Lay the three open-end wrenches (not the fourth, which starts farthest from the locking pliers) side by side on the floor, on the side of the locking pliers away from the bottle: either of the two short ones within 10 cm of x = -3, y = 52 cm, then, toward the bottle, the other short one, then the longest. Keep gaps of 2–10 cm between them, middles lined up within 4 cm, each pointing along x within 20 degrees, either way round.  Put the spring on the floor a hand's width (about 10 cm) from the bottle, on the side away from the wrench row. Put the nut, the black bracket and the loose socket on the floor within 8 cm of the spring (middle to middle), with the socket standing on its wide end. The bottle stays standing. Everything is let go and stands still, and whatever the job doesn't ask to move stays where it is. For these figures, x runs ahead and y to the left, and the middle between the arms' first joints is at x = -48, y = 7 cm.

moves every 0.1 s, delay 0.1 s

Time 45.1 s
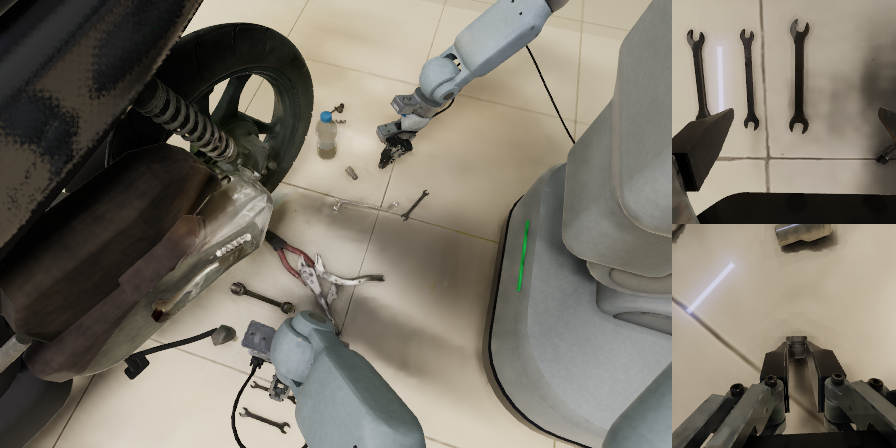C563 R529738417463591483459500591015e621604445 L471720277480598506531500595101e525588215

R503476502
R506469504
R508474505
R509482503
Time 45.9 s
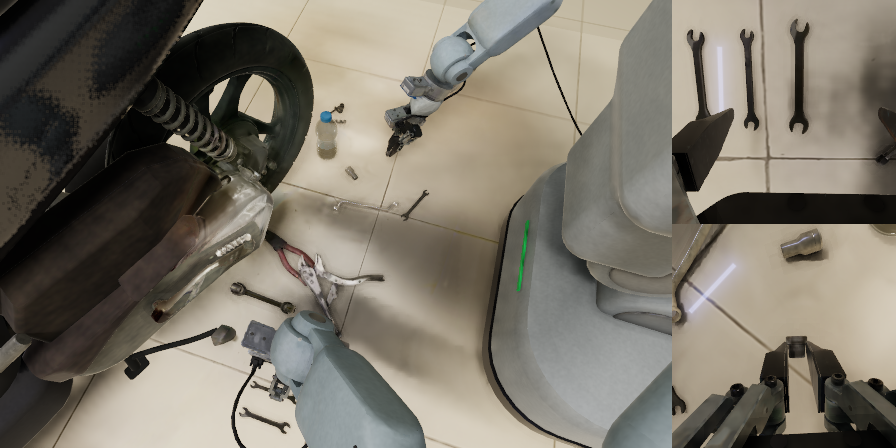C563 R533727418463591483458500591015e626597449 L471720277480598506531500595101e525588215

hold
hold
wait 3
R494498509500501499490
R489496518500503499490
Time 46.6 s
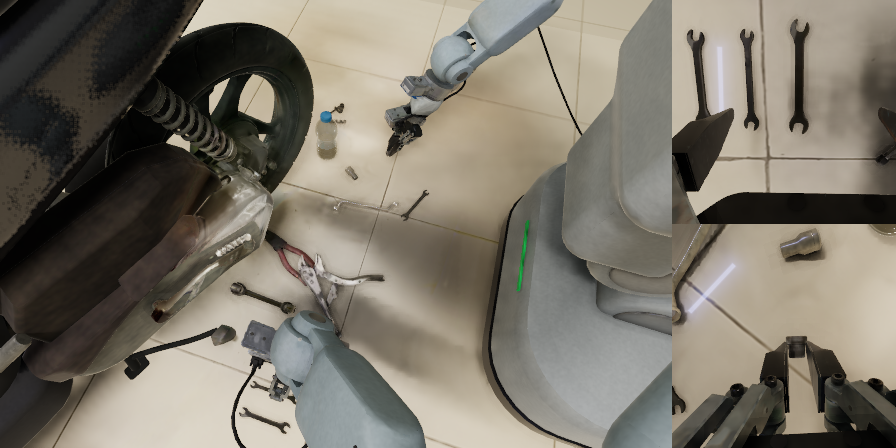C563 R533727419464592483459501591015e625596449 L471720277480598506531500595101e525588215

R475492534500505501490
R469492543500507501490
R463495553501508501490
R462499554501508501490
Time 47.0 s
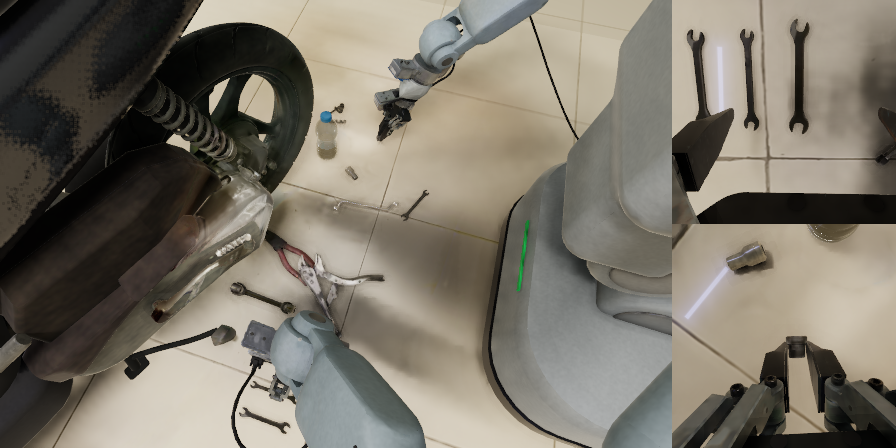C563 R523724435462591486467501594015e620598448 L471720277480598506531500595101e525588215

R464510554501508500490
R466518552500508500490
R477526536500507500490
R488531523501505500490
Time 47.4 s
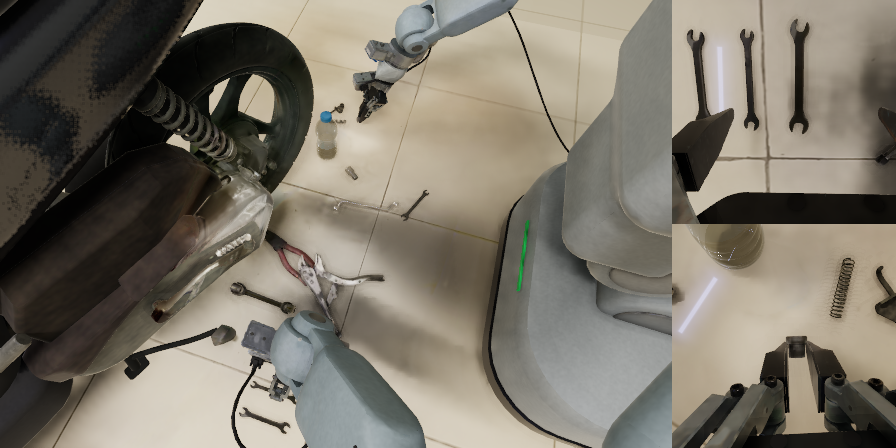C563 R511730454460591490478500597015e610604445 L471720277480598506531500595101e525588215

R497526507
R499518503
R498510502
R498506500
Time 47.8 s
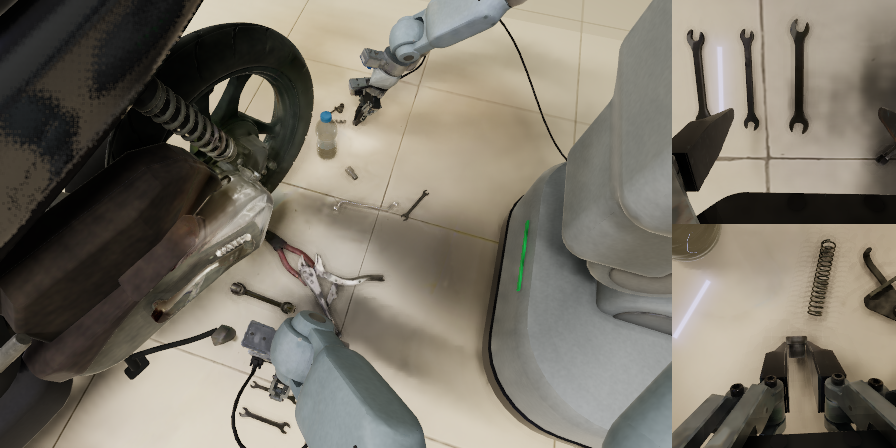C563 R510739456460591491480500598015e604608441 L471720277480598506531500595101e525588215

R498502499500499500519
R499501499500499500519
R498500498500499500515
R498500498500499500505
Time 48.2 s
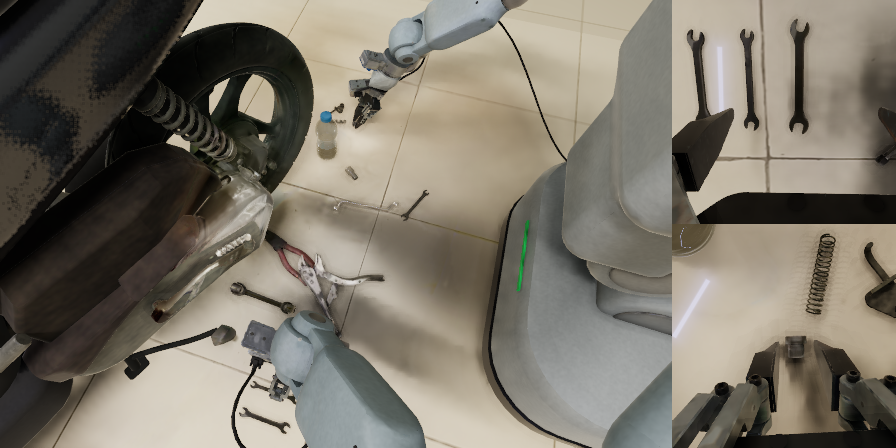C563 R510739456461592492479500598031e603609440 L471720277480598506531500595101e525588215

R498500498
R499500498
hold
R500492499
R501484500
R506474503
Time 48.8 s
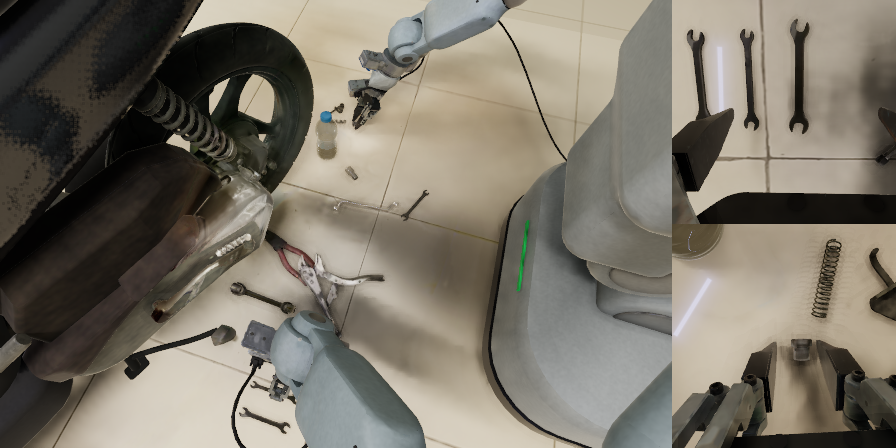C563 R510737456461592491478500598032e605607442 L471720277480598506531500595101e525588215

R509467503
R507478496502496500500
R504491490505492499500e508495504
R505496482508485497500
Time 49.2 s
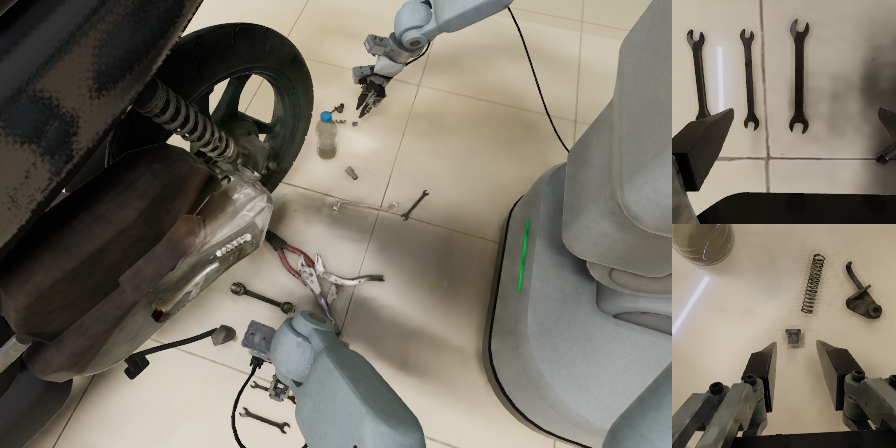C563 R513728455462592492473497596032e610601447 L471720277480598506531500595101e525588215

R506494480511480497500
R505493478512477496500
R505494475513476496500
R504494474513477496500
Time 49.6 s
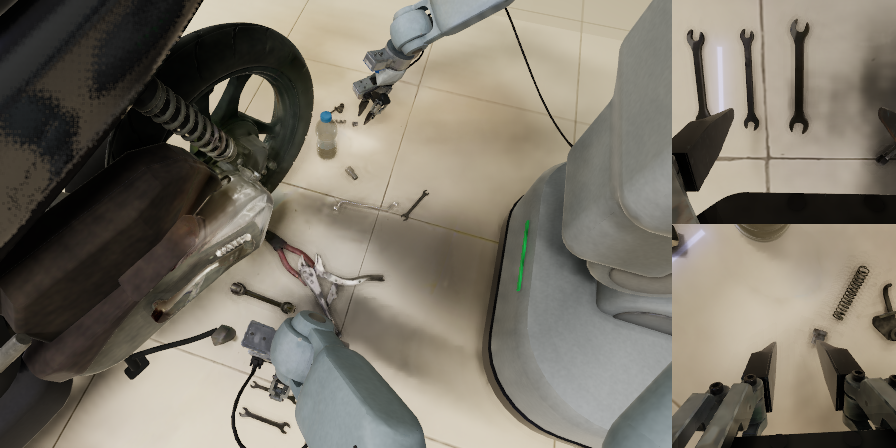C563 R515726447470595499443483581032e609598448 L471720277480598506531500595101e525588215

R505495474512477496500
R503496474512476496500
R503497473513476496500
R502497471513476496500
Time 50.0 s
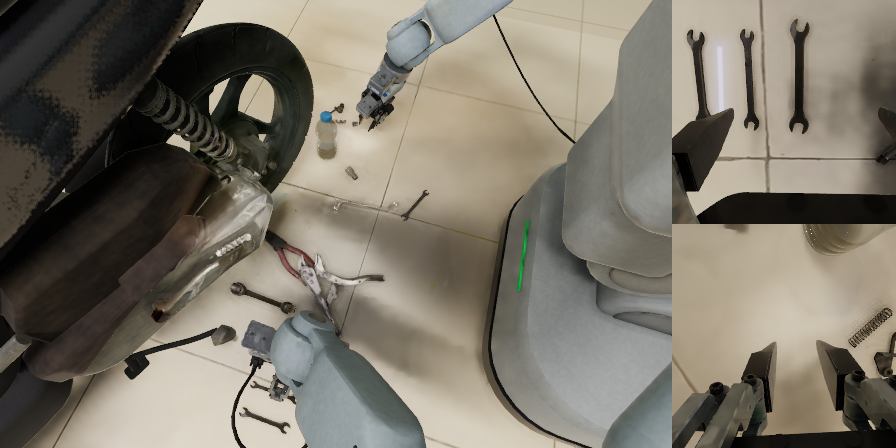C563 R516725437476597510416474548032e603596449 L471720277480598506531500595101e525588215

R502498472512476496500
R500499473512477496500
R500499474513477496500
R499500473513476496500
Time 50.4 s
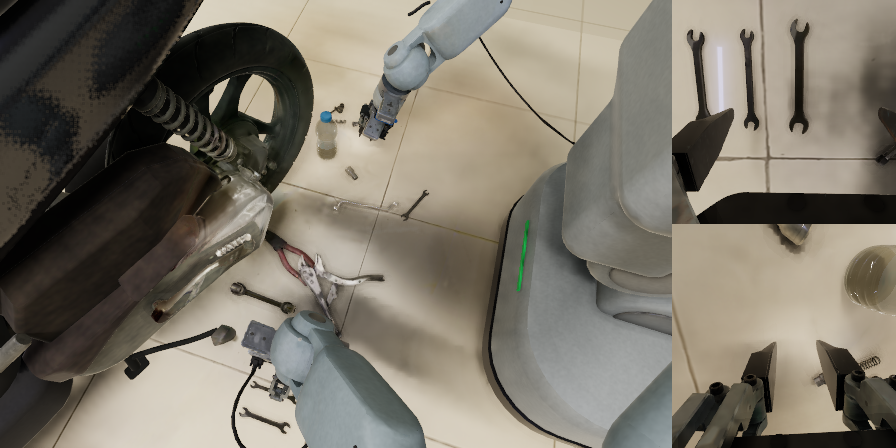C563 R516724428477596519405474516032e596595447 L471720277480598506531500595101e525588215

R500501474513476496500
R499502475513477496500e477506487
R498503475513477495500e477508485
R496505475513477495500
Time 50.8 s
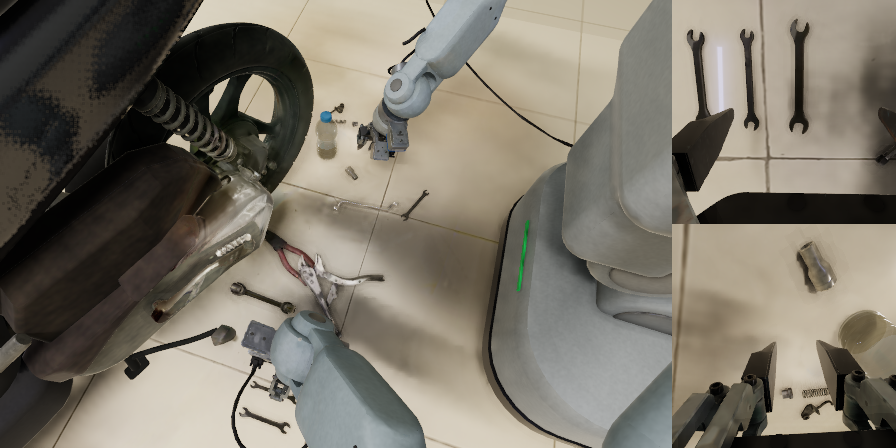C563 R515725419475592529404481478032e584596443 L471720277480598506531500595101e525588215

R495506475513476496500
R494507480513477496500
R495508481513478495500e481510480
R494506487510483497500e491512485
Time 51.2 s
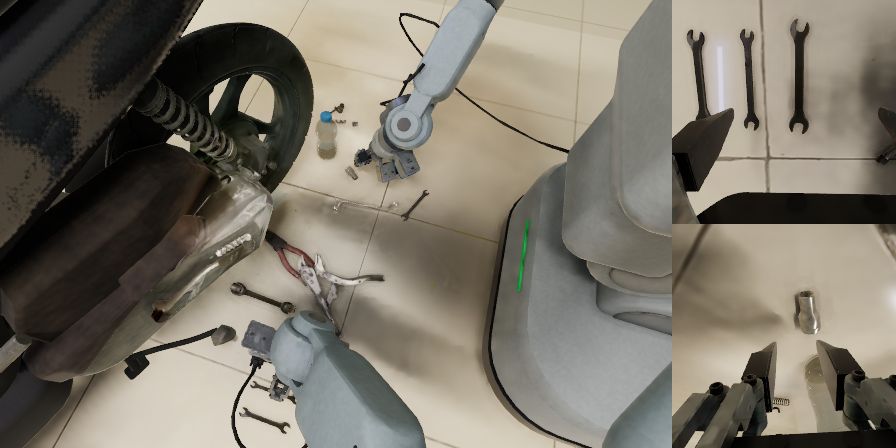C563 R511727410470588537417495444032e574598436 L471720277480598506531500595101e525588215

R498507489506489498500
R500504496503495498500
R501502499
R499500502
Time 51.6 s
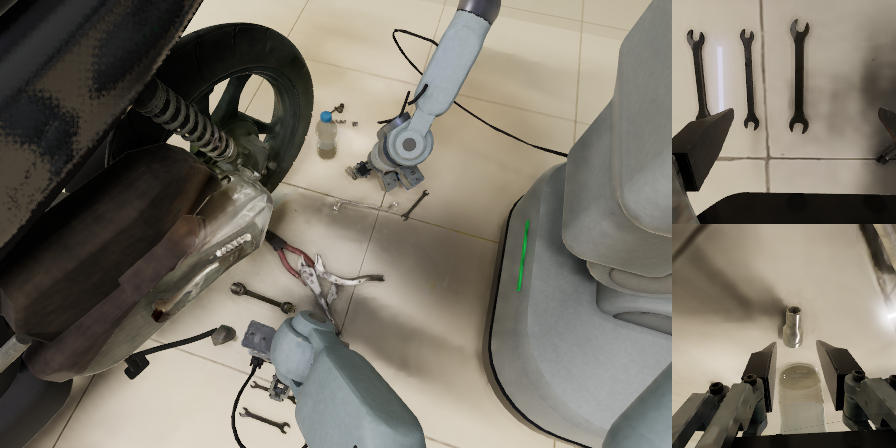C563 R510728407468587538423500436032e571601432 L471720277480598506531500595101e525588215

hold
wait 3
R496508504500502500500
R492515508500504500500
R494520507
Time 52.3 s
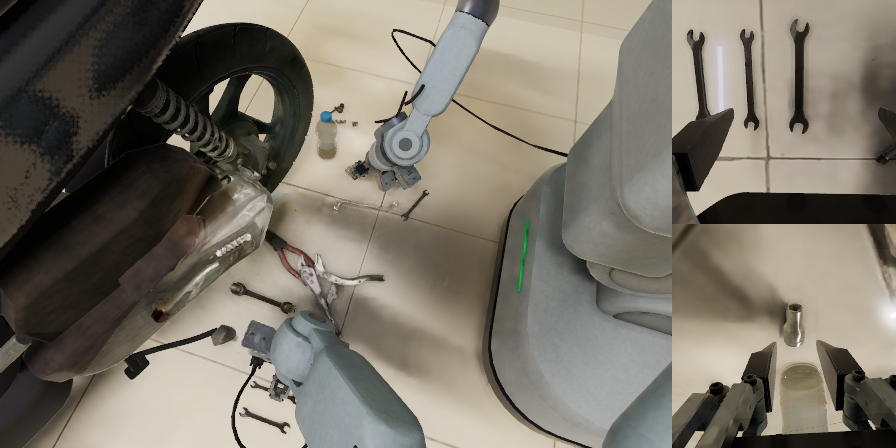C563 R509731408470587539421500438032e571603431 L471720277480598506531500595101e525588215

R498522504e510520490
R501519501e512519493
R504515500
R501508499
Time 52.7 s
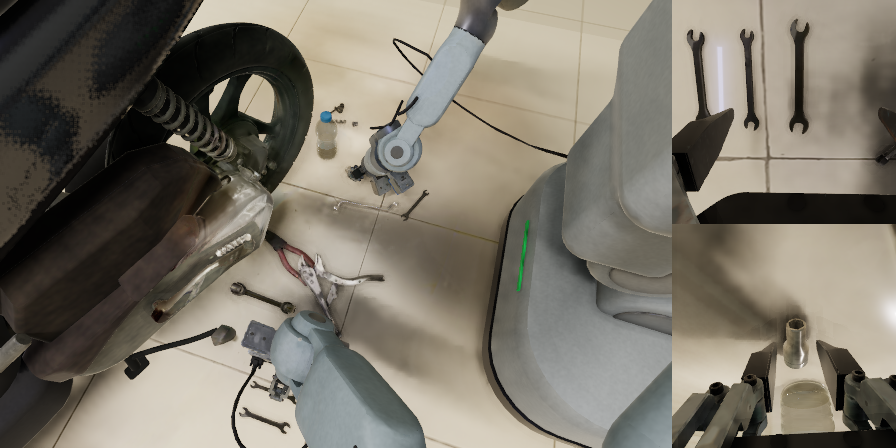C563 R508738410470587540421500439032e573608427 L471720277480598506531500595101e525588215

R500505499
R500503499500500501469
R501502499500500501469e505504500
R501501499500499500479
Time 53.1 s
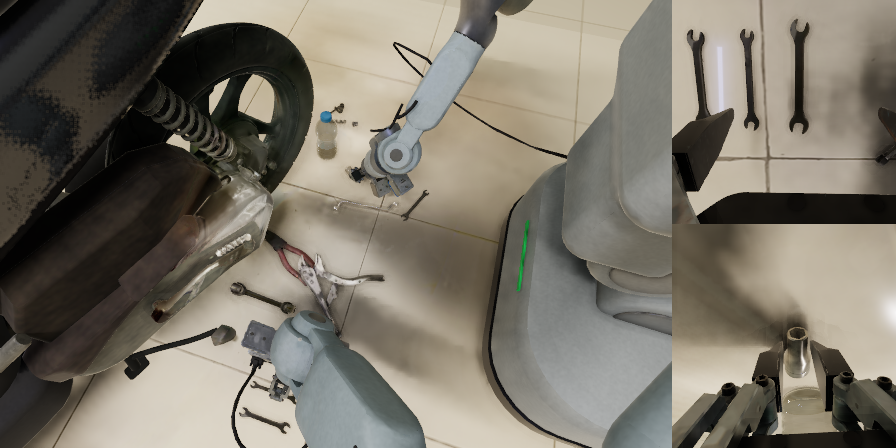C563 R508739409469586540421500439018e573609426 L471720277480598506531500595101e525588215

R502501500500500499483
R502501501500500500483
R502501501500500500483
R501494500
R501487500
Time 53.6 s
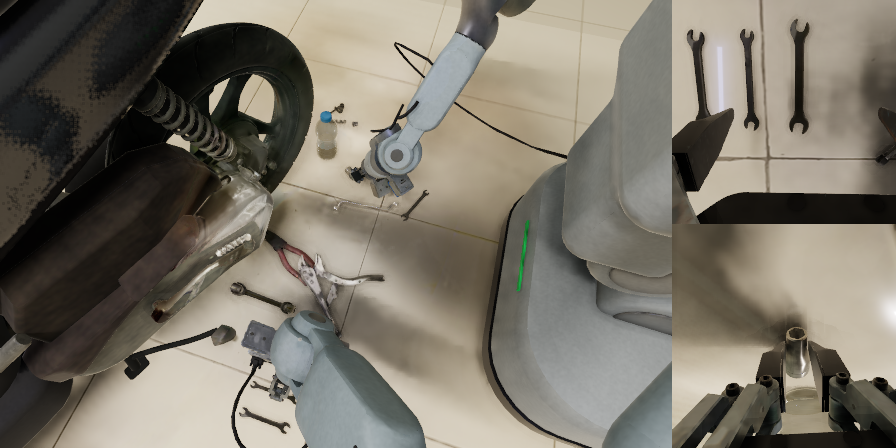C563 R509739409470587540421500439018e574609428 L471720277480598506531500595101e525588215

R500476499
R499469497
R500473494e510494512
R501479492e512500508
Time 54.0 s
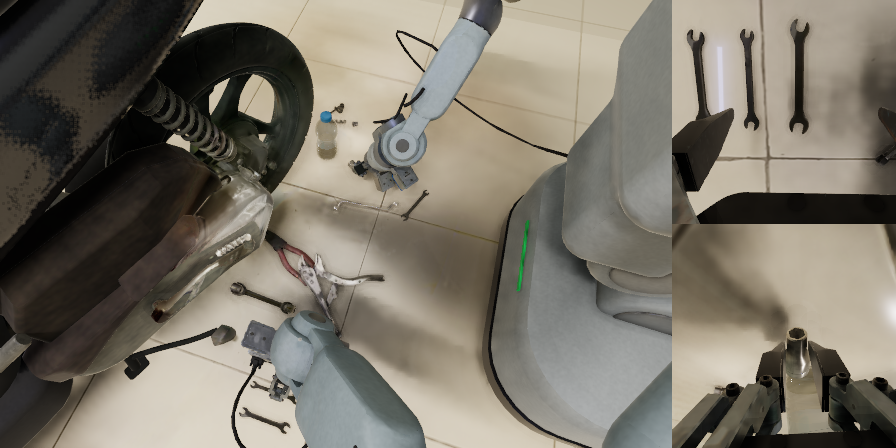C563 R509729409469586540421501439018e575606431 L471720277480598506531500595101e525588215

R503491493
R500498496
hold
hold
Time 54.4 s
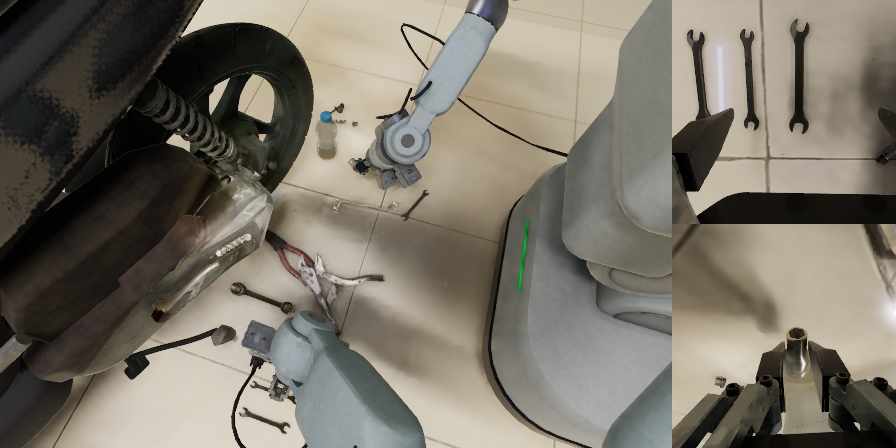C563 R510727407470587540421500439018e579605434 L471720277480598506531500595101e525588215

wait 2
R500498503496504502490
R502498507493507505490
R504497516488513508490
R506497518484517510490
R504496523483519511490e554504519
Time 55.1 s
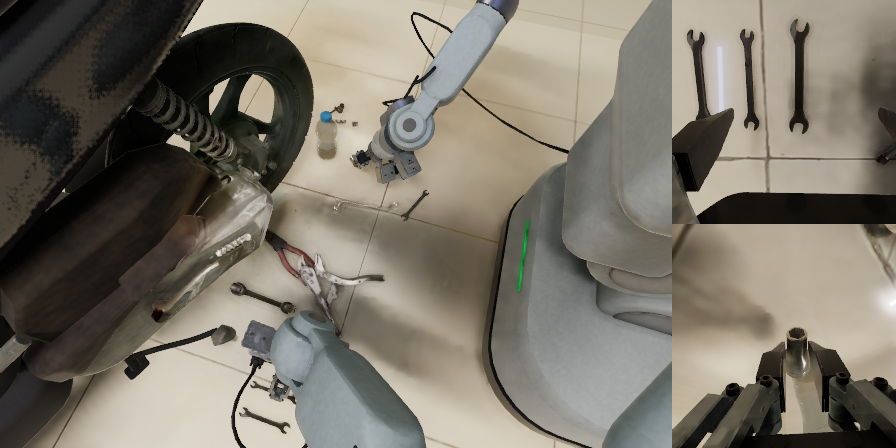C563 R511726413465589531413482455018e589605439 L471720277480598506531500595101e525588215

R504497522482519512490e556506515
R504498522481520512490
R503497524481520512490
R500497524482519512490
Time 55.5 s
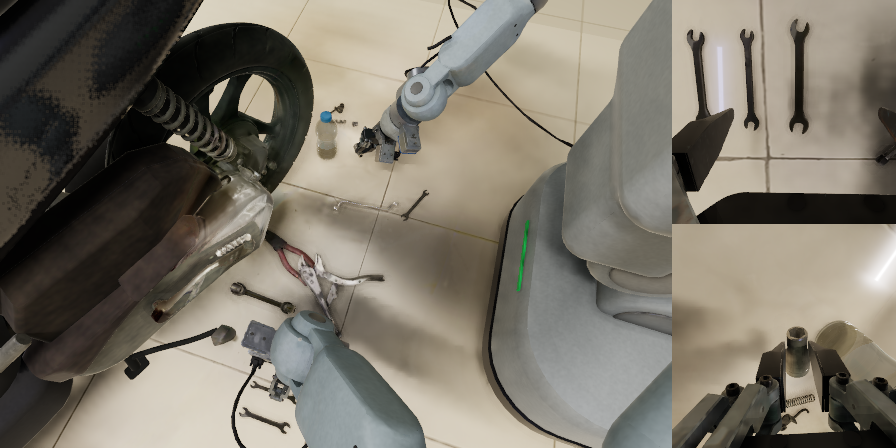C563 R511724421455588518411457489018e609605443 L471720277480598506531500595101e525588215

R501498525482519511490
R500499526482519511490e534504498
R500500528483520511490e531506496
R500501527482520511490
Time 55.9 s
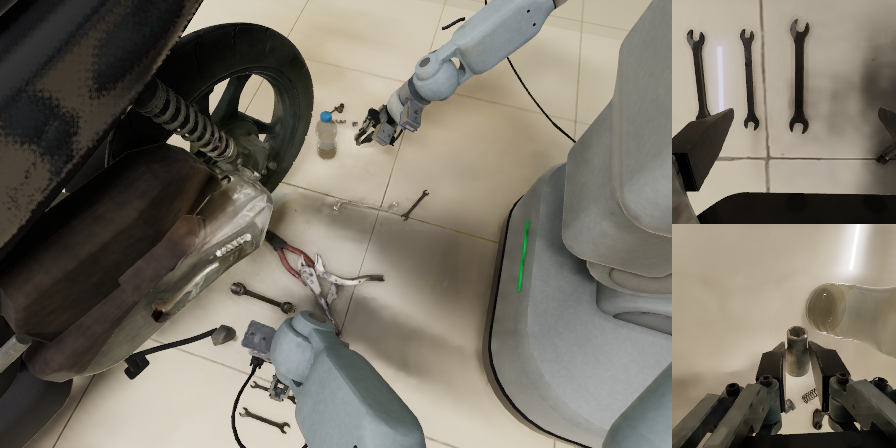C563 R511723430443582509422443526019e622606443 L471720277480598506531500595101e525588215

R499501527483519511490
R498501529483520511490
R498501528482520512490
R497502526482519512490
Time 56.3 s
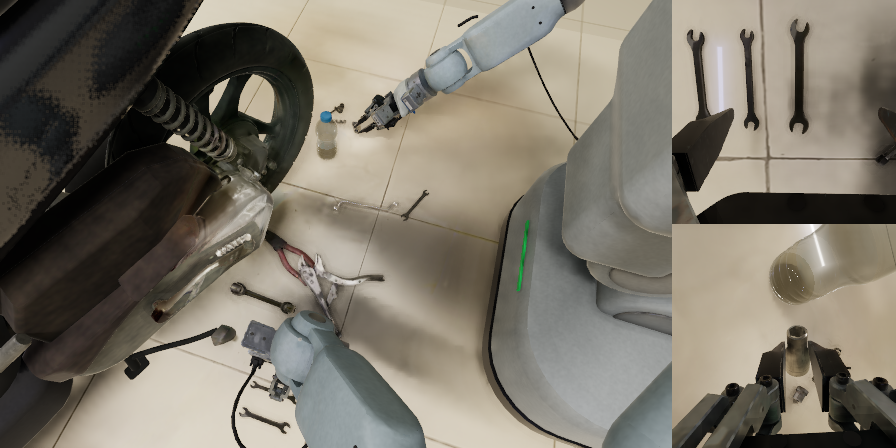C563 R509723439431572506445442561019e629609440 L471720277480598506531500595101e525588215

R499503526483519511490
R498503526483520511490
R498503526482520511490
R498504527482520511490
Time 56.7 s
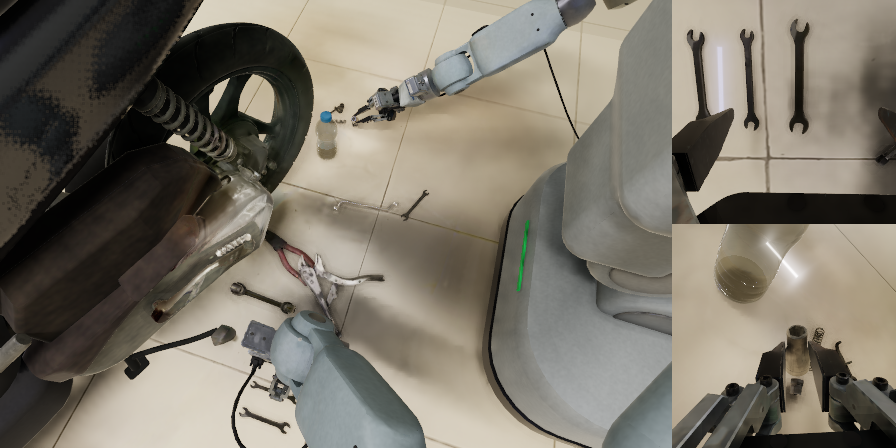C563 R508723448421560509476455586019e632614435 L471720277480598506531500595101e525588215

R499504528483519511490
R500505525482519511490
R500506526482520511490
R500507525482519511490
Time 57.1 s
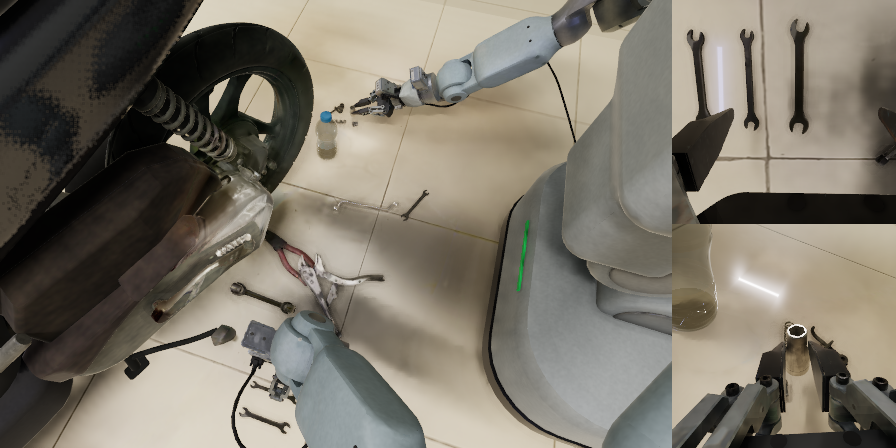C563 R507724459414548518508478597019e631622427 L471720277480598506531500595101e525588215

R500508524482519511490
R498514518487514508490e483521474
R495519511493509505490e475519475
R496518508497505502490
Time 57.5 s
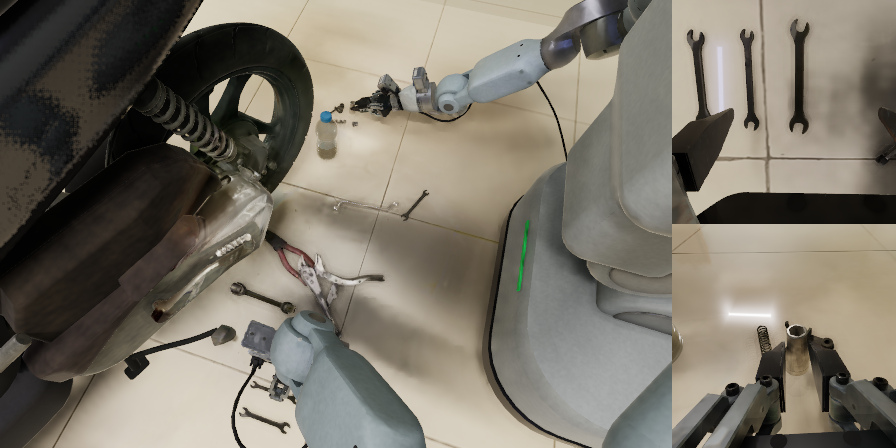C563 R506731465413541527529499596019e624630418 L471720277480598506531500595101e525588215

R497514506
R497509505
R497506501
R497502500500500500523
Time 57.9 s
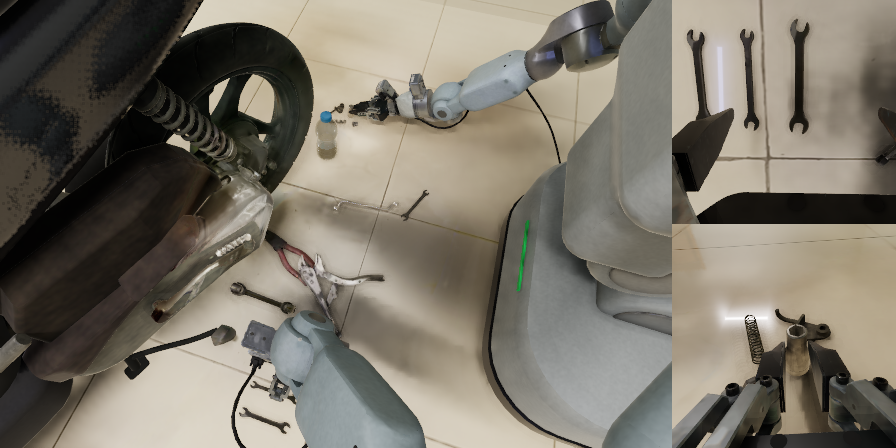C563 R506734466413541528531500595019e619632415 L471720277480598506531500595101e525588215

R498501499500500500523
R499501498500500500519
R498500498499500500506
R498500498
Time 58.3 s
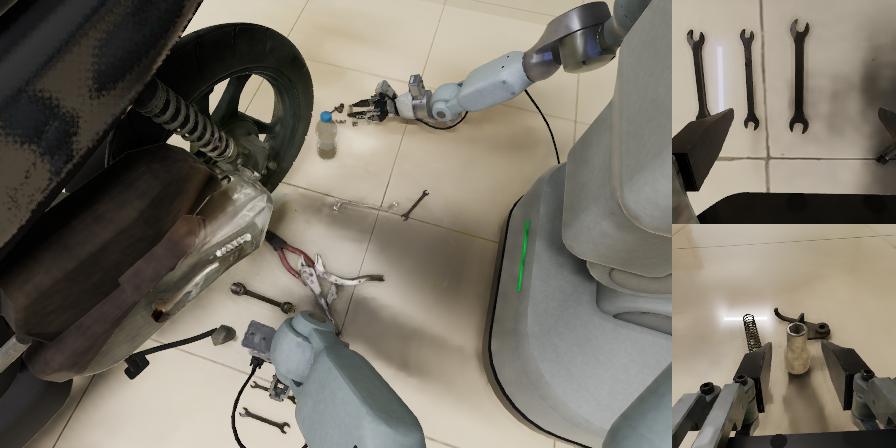C563 R506734466413541528531500595039e618632414 L471720277480598506531500595101e525588215

hold
hold
R507491497
R516484495
R526470494500500500531
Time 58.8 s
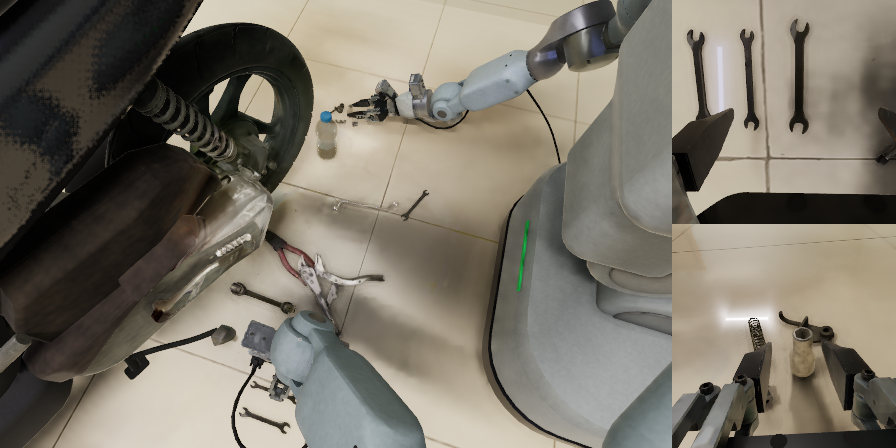C563 R508731465413541528531500595039e625630416 L471720277480598506531500595101e525588215

R528458491500499500531
R520459490500499501522
R513468491500499501506e533484507
R506484493e517493501
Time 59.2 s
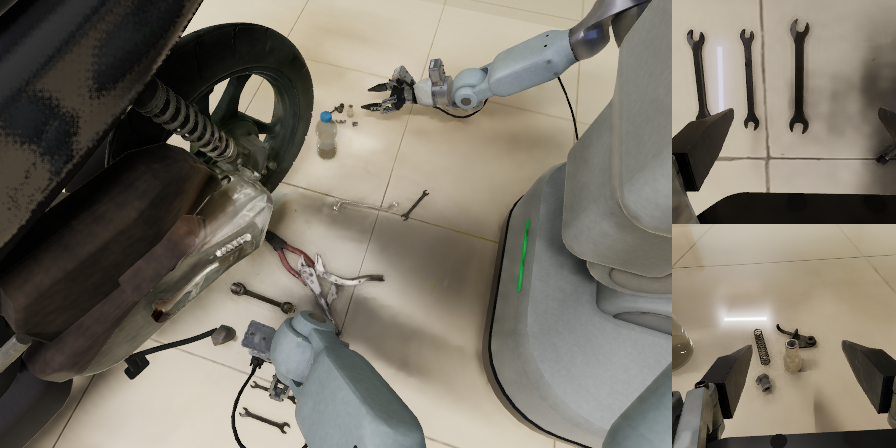C563 R517717462413541528530500595070e642623421 L471720277480598506531500595101e525588215

R503494500
hold
R501500502
R501500502
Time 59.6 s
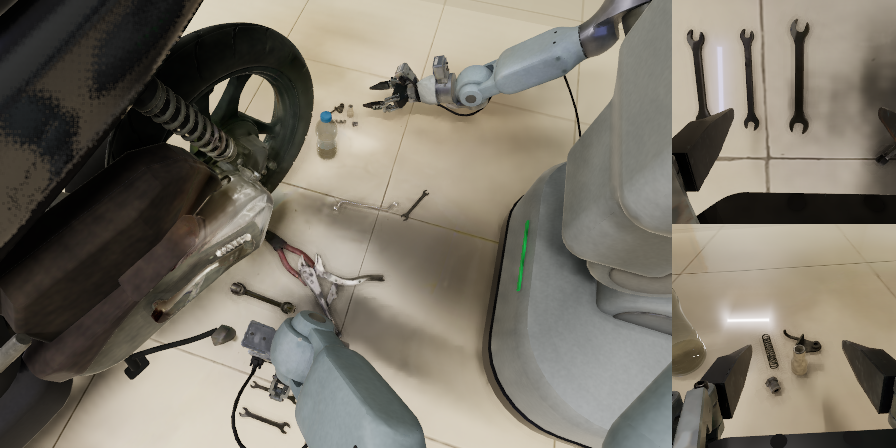C563 R517715462413541528530500595070e645622421 L471720277480598506531500595101e525588215

hold
hold
hold
hold
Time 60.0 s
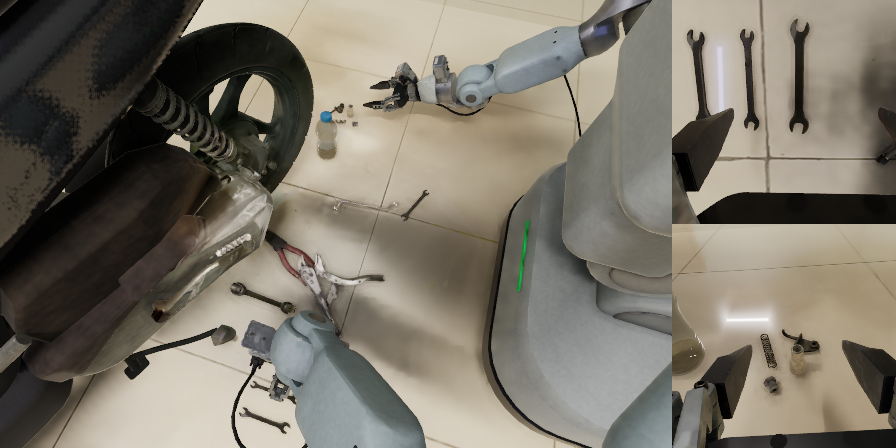C563 R517715462413541528530500595070e645622421 L471720277480598506531500595101e525588215

hold
hold
hold
hold
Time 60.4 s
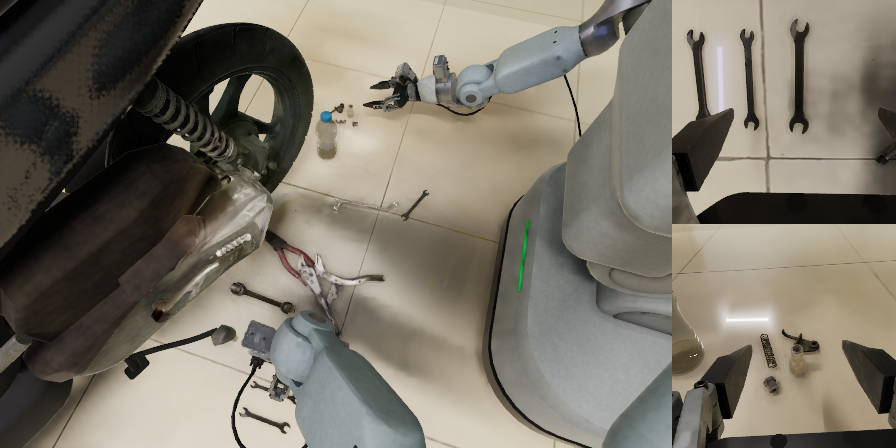C563 R517715462413541528530500595070e645622421 L471720277480598506531500595101e525588215

hold
hold
hold
hold
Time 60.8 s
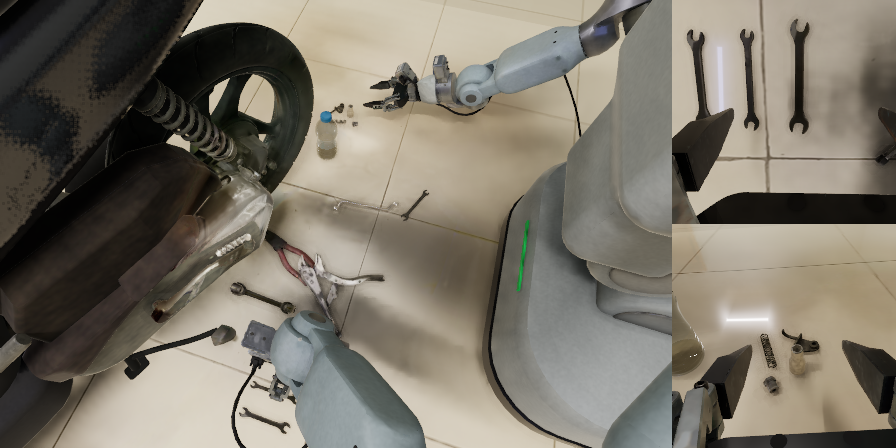C563 R517715462413541528530500595070e645622421 L471720277480598506531500595101e525588215

hold
hold
hold
hold
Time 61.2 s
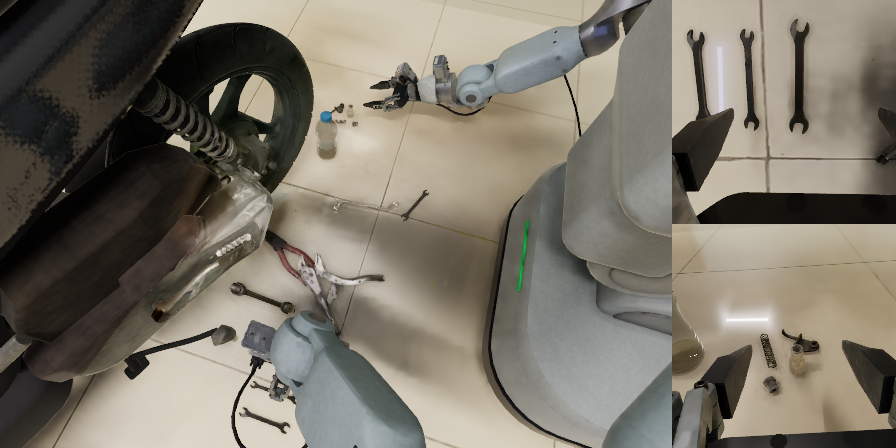C563 R517715462413541528530500595070e645622421 L471720277480598506531500595101e525588215

done
